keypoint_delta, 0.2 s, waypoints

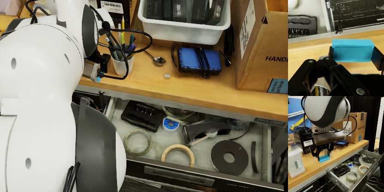R -153 781 601, 3 100 9, -93 0 38, 63. Camera 839, 0 84 55, 100 0 0

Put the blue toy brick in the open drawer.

R499495506462500513535500483
